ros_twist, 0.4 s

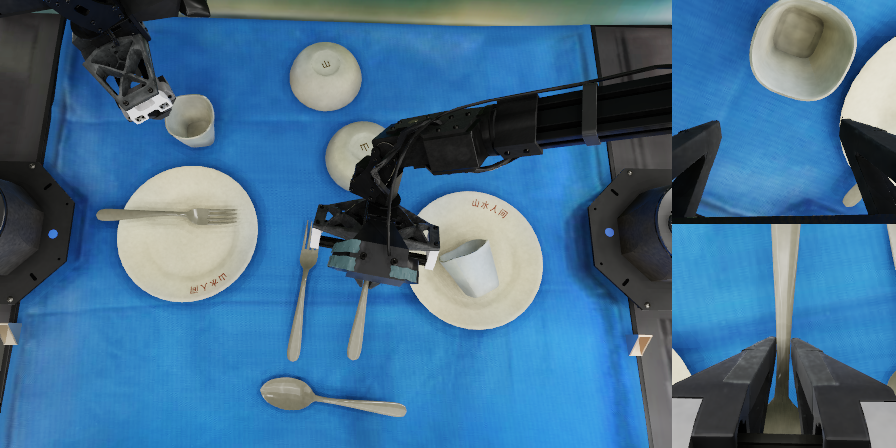R -65 -48 68, -58 10 -81, 18 98 0, 7. L 171 237 137, 4 -8 -100, -87 -49 0, 66. Camera -137 6 678, 24 -2 -97, 1 -100 2

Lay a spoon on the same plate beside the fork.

right_twist: {linear: {x: 0.000, y: 0.005, z: -0.002}, angular: {x: 0.00, y: 0.00, z: -0.02}}
right_gripper: {position: 0.000}
left_twist: {linear: {x: 0.000, y: 0.000, z: 0.000}, angular: {x: 0.00, y: 0.00, z: 0.00}}
left_gripper: {position: 0.067}
